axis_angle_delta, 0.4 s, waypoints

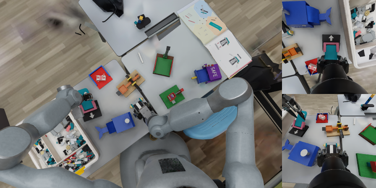R 350 86 19, 42 26 -87, 53 -85 0, 65. L 419 393 54, 12 3 -99, -25 97 0, 68. Camera 257 85 1165, 14 -2 -99, -10 -100 0

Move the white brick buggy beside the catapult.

right rotation: 0.86 0.48 -0.15 0.1; gripper: 6.6
left position: -0.3 0.0 0.5; rotation: 0.33 -0.94 0.01 3.2; gripper: 6.7
